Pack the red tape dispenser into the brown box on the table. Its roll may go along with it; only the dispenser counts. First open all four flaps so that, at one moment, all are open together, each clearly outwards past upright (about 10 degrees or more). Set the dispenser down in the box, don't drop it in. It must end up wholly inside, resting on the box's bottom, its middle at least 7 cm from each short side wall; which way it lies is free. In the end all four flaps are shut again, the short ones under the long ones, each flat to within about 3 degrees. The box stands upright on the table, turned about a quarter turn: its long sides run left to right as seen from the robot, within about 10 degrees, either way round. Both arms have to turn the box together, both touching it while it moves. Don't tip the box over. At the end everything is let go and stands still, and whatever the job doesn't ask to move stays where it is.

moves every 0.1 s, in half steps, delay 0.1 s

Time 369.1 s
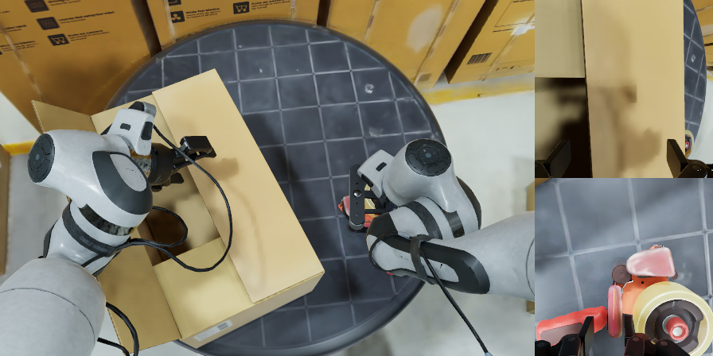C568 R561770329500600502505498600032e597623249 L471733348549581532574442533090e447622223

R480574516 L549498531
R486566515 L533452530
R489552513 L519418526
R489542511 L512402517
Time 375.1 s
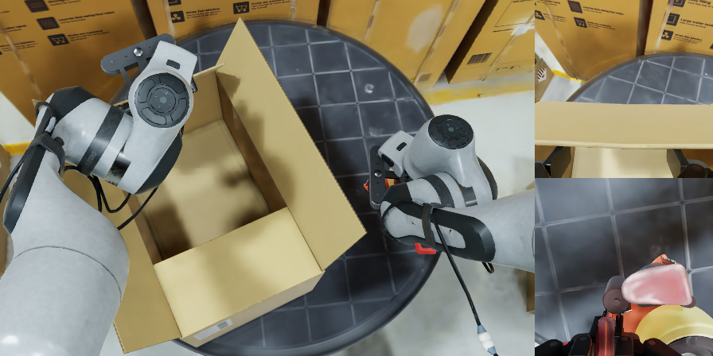C568 R574767339500600501505499600016e598624252 L447711378477584550590499543090e450624233

L459496598477500491500
L459504600477500491500
L457512602477500491500
L457520602477498491500
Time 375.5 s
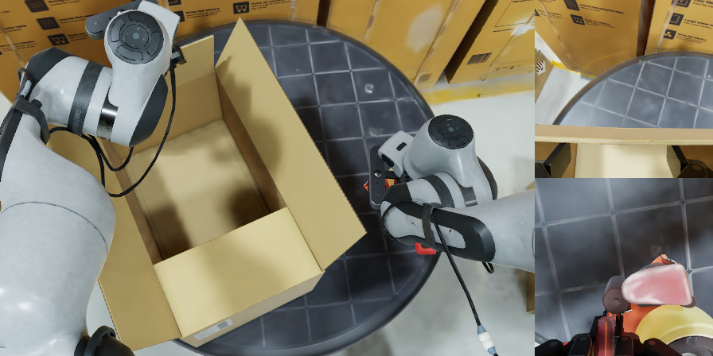C568 R574767338500600500505500600016e598624252 L441710391482590540591500542090e446628247

L457528598479498492500
L458532594479498490500
L481532542477498489500
L501530492475498487500
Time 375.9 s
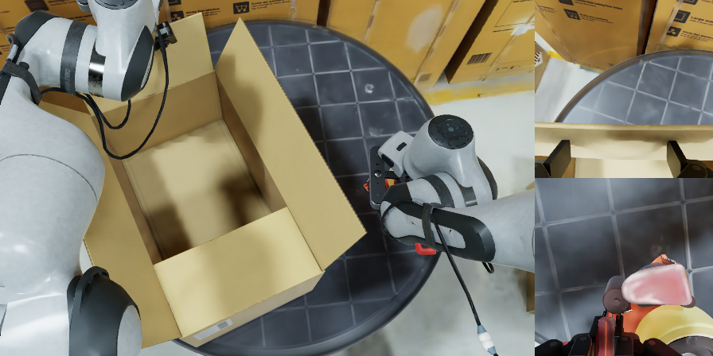C568 R574767338500600500505500600016e598624252 L437715400486594531591499543090e443633259

L515522457475498489500
L526514430473498489500
L529510417473498491500
L528508408473498491500
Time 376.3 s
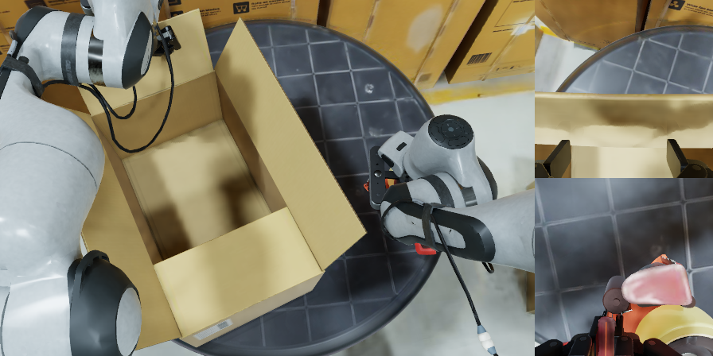C568 R574767338500600500505500600016e598624252 L442719394492598521590499543090e442634261

L527510400473498491500
L525512394473498491500
L524514392473498491500
L524514392473498491500
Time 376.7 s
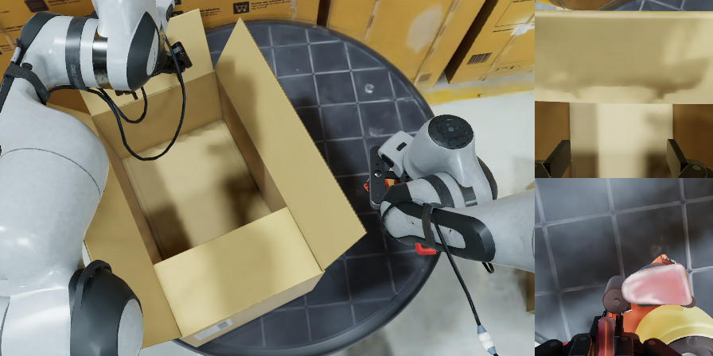C568 R574767338500600500505500600016e598624252 L449722380499600506590499543090e443632258

L524514390473498491500
L524514392473498491500
L522514392473498491500
L522514392473498491500
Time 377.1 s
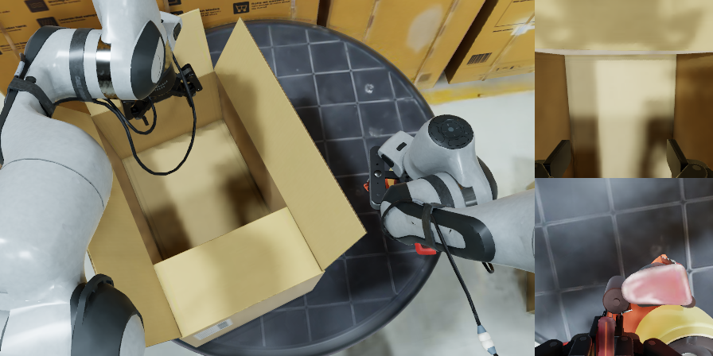C568 R574767338500600500505500600016e598624252 L454724368504600495590499543090e444631254

L522512394473500491500
L524512394473500491500
L524512394473498491500
L523512396475498491500
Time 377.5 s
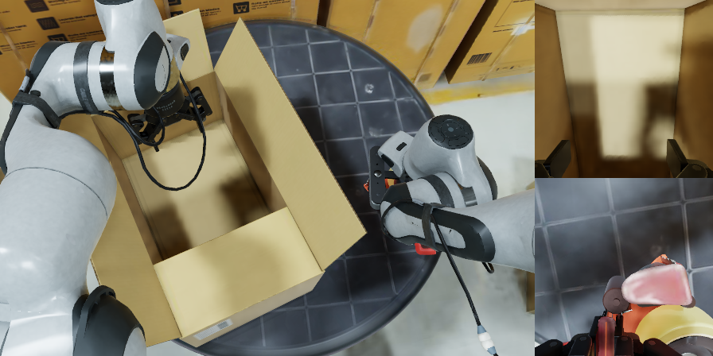C568 R574767338500600500505500600016e598624252 L461728353511597480590499543090e445629251

L521512396475498491500
L522512394473498491500
L522512394473498491500
L521510396475500491500
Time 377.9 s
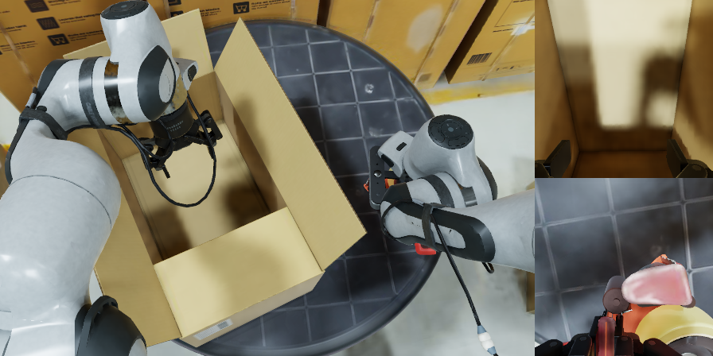C568 R574767338500600500505500600016e598624252 L466731341516594469590498543090e446628249

L520510404477500491500
L517506413479500494500
L512504425482498496500
L504498442486498498500
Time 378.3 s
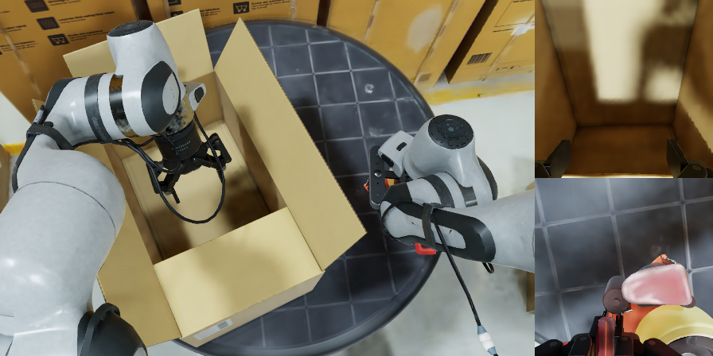C568 R574767338500600500505500600016e598624252 L471733330521589459590498543090e447628248

L501496450488498499500
L499494454490498499500
L499494458492500499500
L498496460492500501500
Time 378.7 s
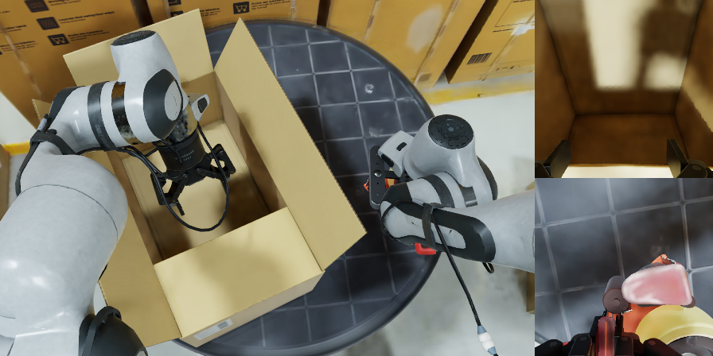C568 R574767338500600500505500600016e598624252 L473734326523586455590498543090e447627247

L498494462492500501500
L498494464492500501500
L498494464492498501500
L495494467494498501500
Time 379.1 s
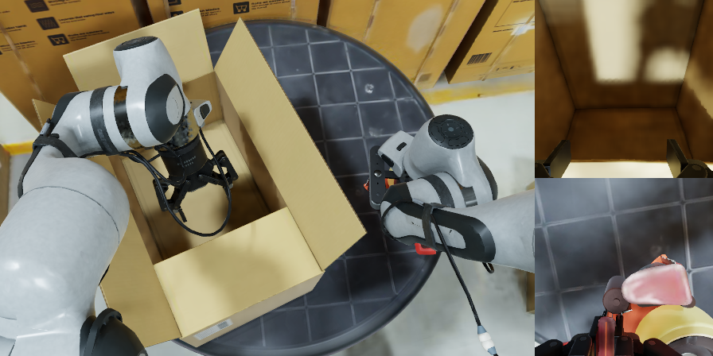C568 R574767338500600500505500600016e598624252 L474735323524585453590498543090e447627247

L495492471
L493490475
L490490479
L490490481
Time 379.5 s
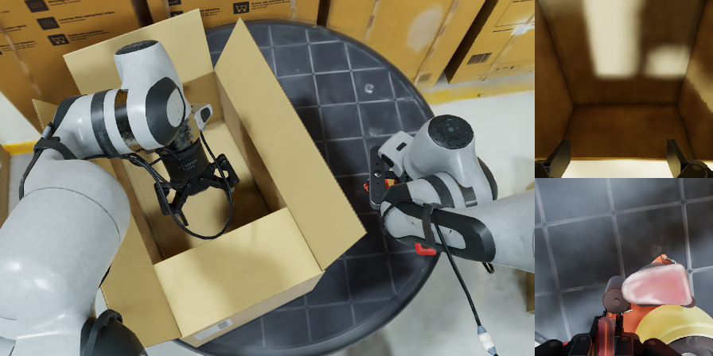C568 R574767338500600500505500600016e598624252 L474735321525584452590498543090e447627246

L490490483
L490490483
L492490485
L491492489
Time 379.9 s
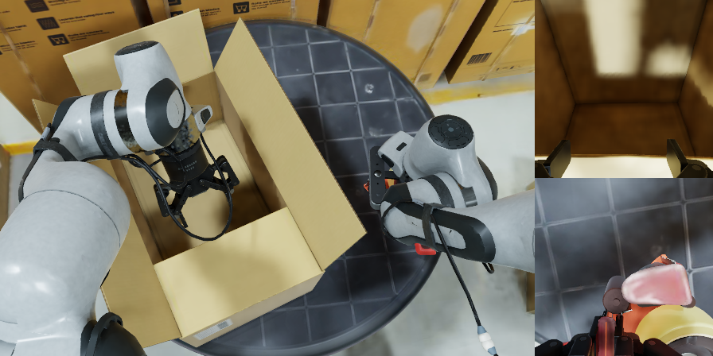C568 R574767338500600500505500600016e598624252 L474734320524584451590499543090e447627245

L492496495
L494500497
hold
hold
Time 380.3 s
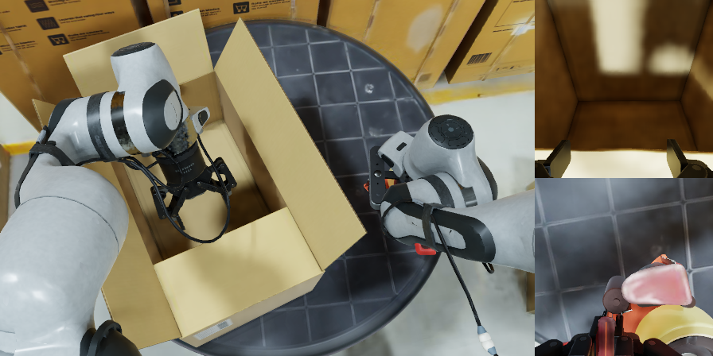C568 R574767338500600500505500600016e598624252 L473734319524584451590500544090e448626244

L502502502
L502502504
L500502504
L500502504
L500502504
L500502504
L500502504
R496470504500498500490 L504524496
R491442507500494500490 L507546487
R491440507498494500490 L507548487
R489422511500490500490 L512554481
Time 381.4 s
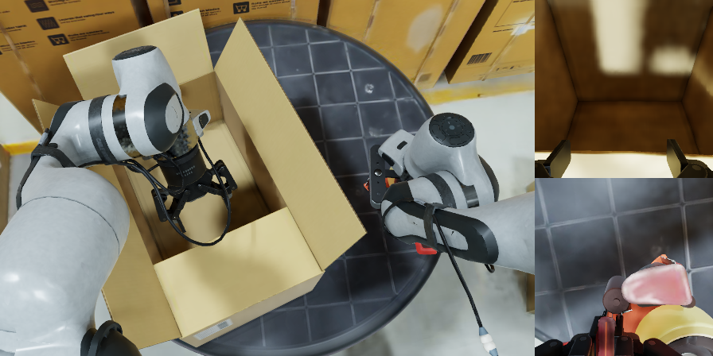C568 R573762338500600500505500600016e600623248 L474738317524584451590501544090e448626244

R488414515500488500490 L514554479
R486406517500486500490 L516556480
R490422517500486500490 L516546484
R490420517500484498490 L521532476
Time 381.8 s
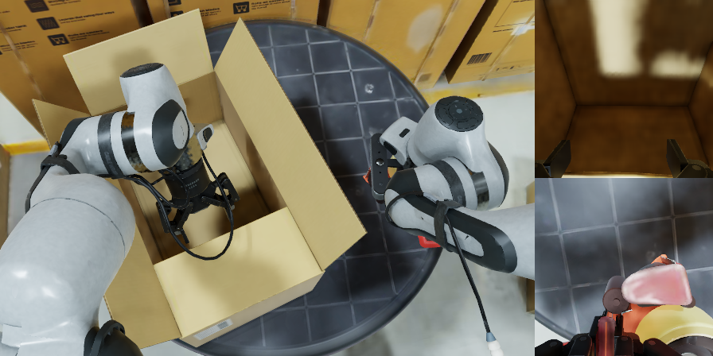C568 R571750339499600500502500600016e602622241 L474744314523584451590501544090e448626244

R490418517498484498490 L526520469
R488410519498482498490 L530512463
R490426521500484498490 L528506467
R485404525500482498490 L521470476
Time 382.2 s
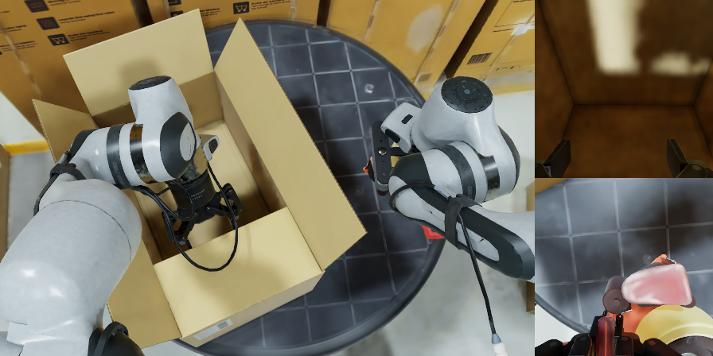C568 R569737340499600500496500600016e605622235 L477747309523583449590502543090e449626242

R483382526500480498490 L514436485506500497500
R479356528500478498490 L516392480
R476340532500476498490 L520358468
R470336533500476498490 L530350445510500501500
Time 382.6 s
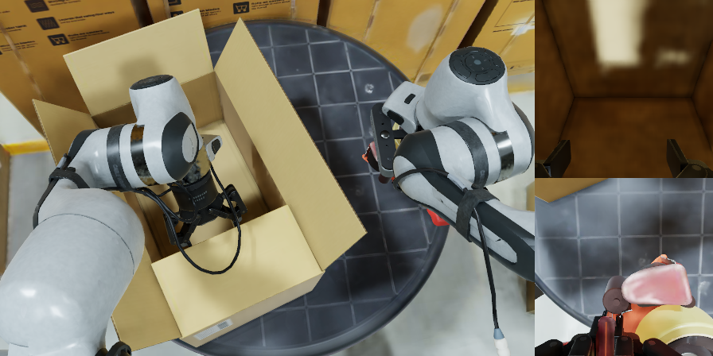C568 R567720341499600500490500599016e606622232 L478737308522583450590501543090e451624235

R464340532500476498490 L538354430519498506500
R455366529500478498490 L540390428523498507500
R445392528498480498490 L538422426525498507500
R439414526498482498490 L532450427523498507500
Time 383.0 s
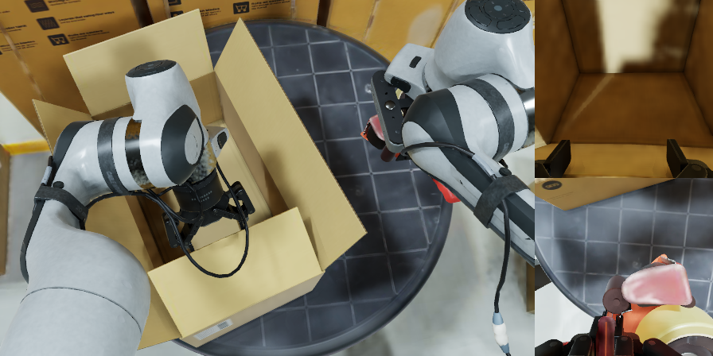C568 R561696342499600502480498598016e607623229 L483717299518589458591501542090e456623216

R451448525496486498490 L522476446516498504500
R439462528496488500490 L527480441518498504500
R427468526494490499490 L533476433520498504500
R409474524494492499490 L543476422525498507500
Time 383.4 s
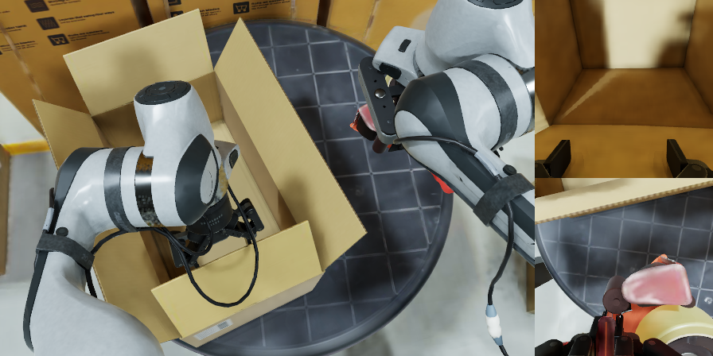C568 R556688341499600502476498597016e606622231 L485713293515592464591502542090e459625201

R395476521496494500490 L546476410531498509500
R387484518 L547486404535498510500
R386492516 L543496402537498510500
R386500514 L538510406537498510500
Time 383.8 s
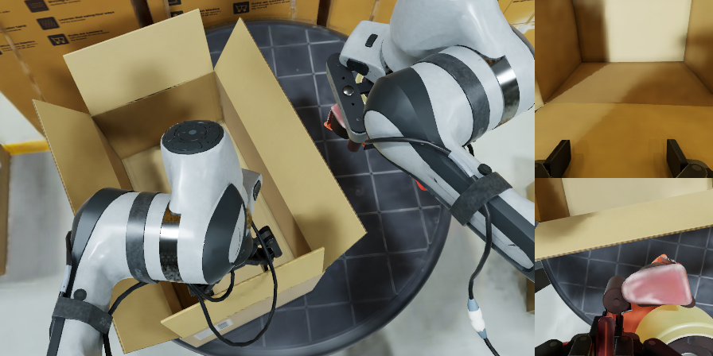C568 R542684339499600502474498596016e603622234 L492710280508596475591503542090e460632183

R388506514 L535520413537498508500
R386508514 L503500438532494503487
R386508512 L470478459526492497487
R386508512 L446458474521488492488
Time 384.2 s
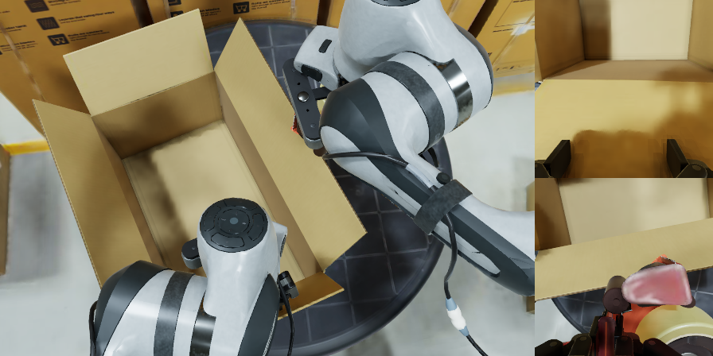C568 R528684337500600503473497596016e599622238 L495711270502599489590503544077e459644164

R384508512 L434446477515488490486
R384508512494500499490 L424440476513488491487
R384510512494500499490 L420440475513488495486
R382512511494500499490 L418440477515488496489
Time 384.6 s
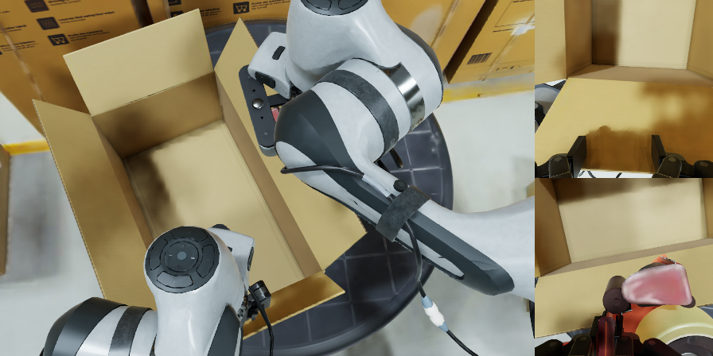C568 R512683333500600502473498596016e593623244 L484702267508600496586496552063e457653155

R382516513 L416440479514486498490
R384524514 L413444485516486498482
R386532516 L409448490516486498490
R393546519 L405456500516488500484
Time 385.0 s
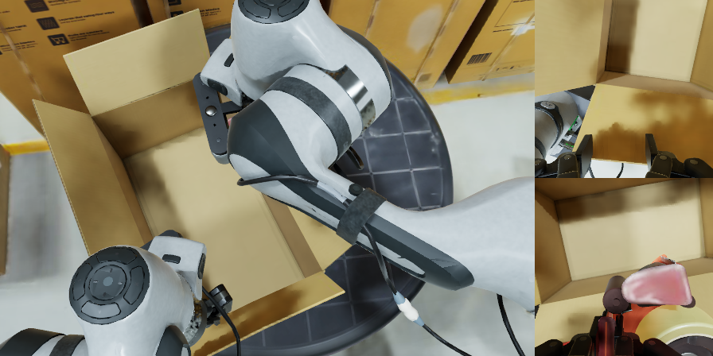C568 R499684331499600501473498596016e587624249 L473696265509600502581492558046e458658151

R399558523 L405462508514488502491
R408574528 L404474518514490502486
R414586535 L405482526512492503493
R423598538 L404486534514492503483
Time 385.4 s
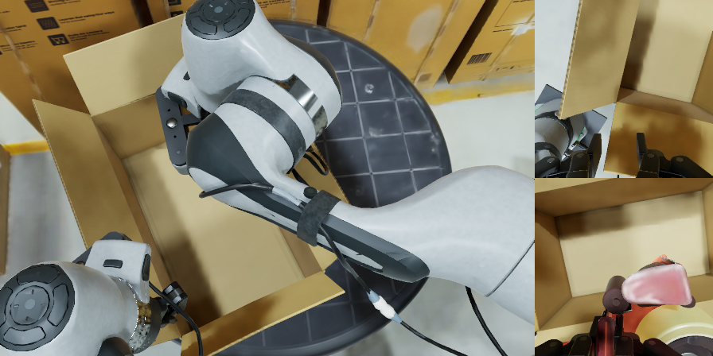C568 R487691329499600499473500596016e581627255 L460692267508599508575489565031e460660150

R434604537 L405492540514492503489
R440608536 L405496544514492503490
R446610534 L405500546512492505490
R448614531 L406502550510492505491
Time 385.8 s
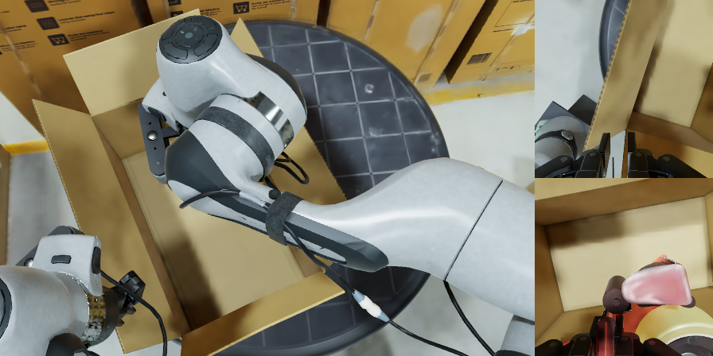C568 R479704331499600499473501596016e576630260 L446690272505599515570485570020e463660151

R451614529 L406502552508494505491
R457618526 L409502561508494503493
R463620524 L412502567506496503493
R469620523 L416502569504498502494
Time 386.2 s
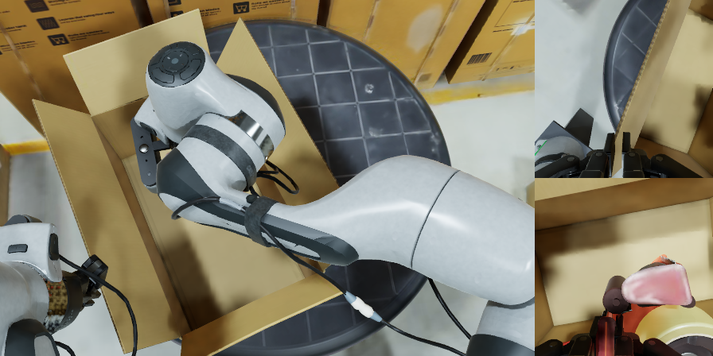C568 R473717332499600499473500596016e572633264 L434691280503598521565482574005e465655155

R478622520 L421500576502500504500
R482624518 L425496580502500504500
R486624517 L428492585
R490624515 L432492591500502502490
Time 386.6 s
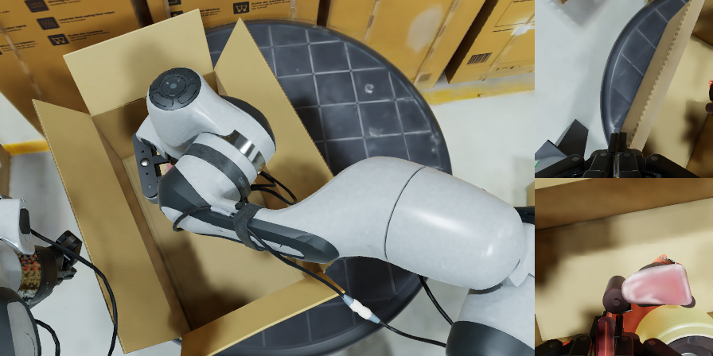C568 R471732333499600499473500596016e568636267 L425692290501597524562481576004e464647162

R492624515 L435492596
R493624513 L439494600
R495624513 L443494600496506502500
R495626513 L447494603496506504500
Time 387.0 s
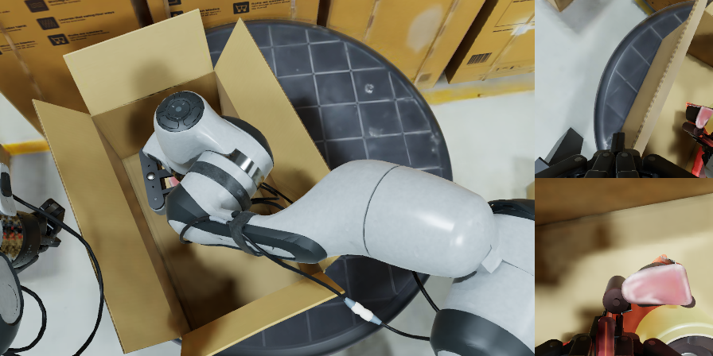C568 R471747333499600499473500596016e565639270 L418692302501597525561480577000e460637173

R497626514 L448494605496506502500
R497626514 L450494607498508502500
R498628514 L450494607498508502500
R498616514 L452494607498508500500
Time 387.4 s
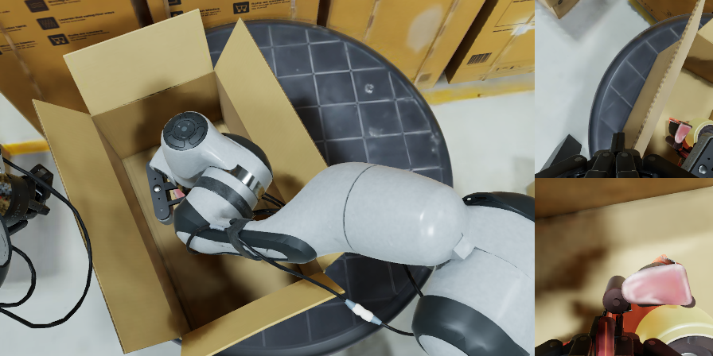C568 R471761333499600499473500596016e562643274 L411692315500597524561481577000e456629187

R499608512 L454494610498508500500
R499590512 L458494612500508500500
R499576510 L460496612500508500500
R499568510 L466496611500508498500
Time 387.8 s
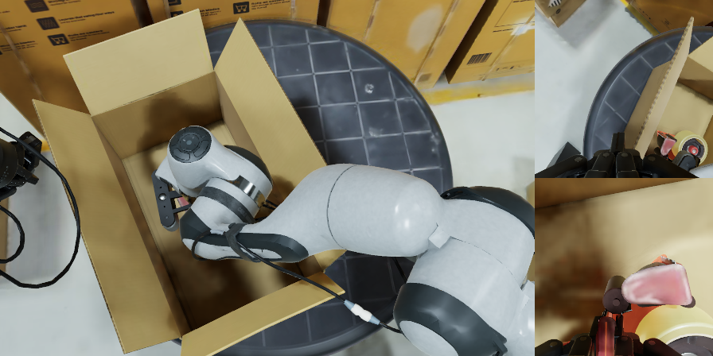C568 R471773333499600499474501596016e559647277 L404691330499597523561483577000e451624202

R499564510 L470496609500508498500
R499556508 L480496592500508496500
R499550508 L492496576500506496500
R499540508502500498516 L500496558502506496500
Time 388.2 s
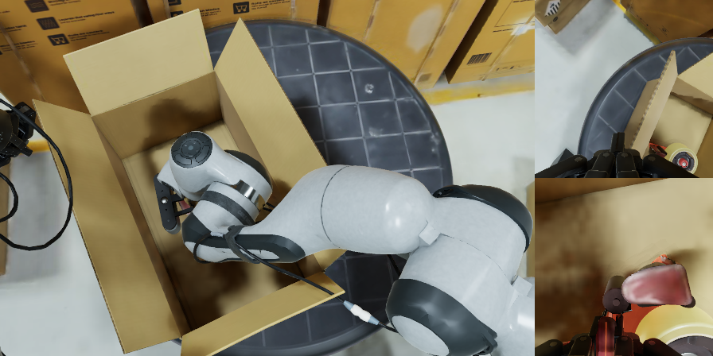C568 R470776333499600499474501596016e558648278 L401692339498598522562484577000e447622212

R501532510502500498516 L505496545502506496500
R501526510502500498516 L508494539502506496500
R503524506500500496509 L508494537502506496500
R508502503 L507496533502504496500
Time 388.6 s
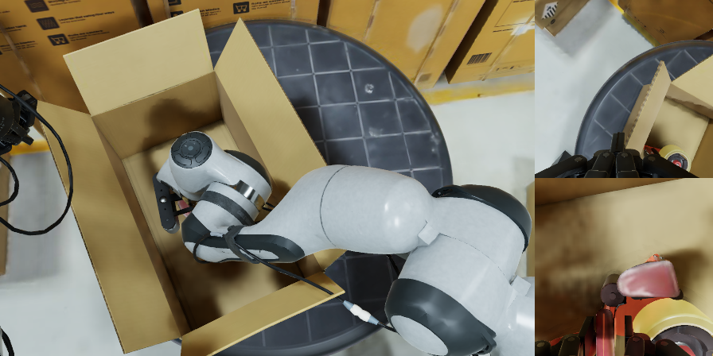C568 R469774335497600501474499596032e558648278 L401691343498598522563484576000e446622216

R510478501499500494500 L505498529502504496500
R512456497499500494500 L505498525502504496500
R513440493497500494500 L506498523502504496500
R513436489496500496500 L506498521502504496500
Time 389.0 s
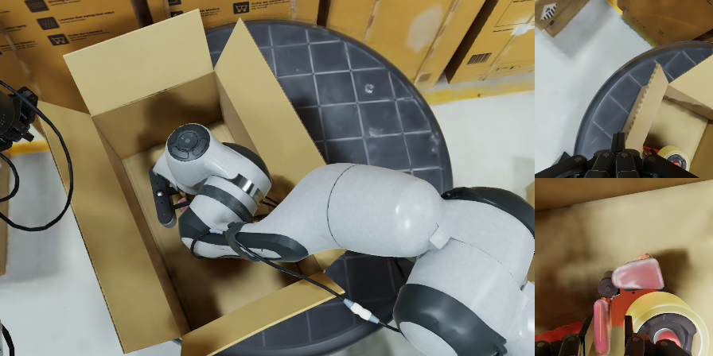C568 R469762336498600503474497596032e561644275 L401691344498597522563484576000e446622217

R511468487494500495500 L506498521502504496500
R517476476494506501500 L504500519
R524480464491512507500 L500500514
R533472455491518511500 L497502508
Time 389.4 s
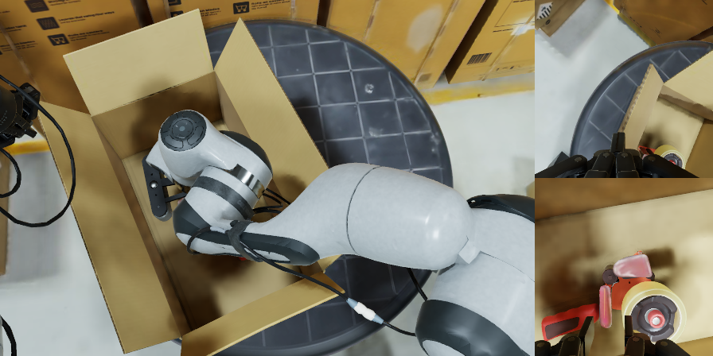C568 R469752334497600504475496597032e565639271 L402691346500597523563482576000e445622218

R532486461493514509500
R541480460495514510500
R545478455493516511500
R548472449493518513500 L502498496
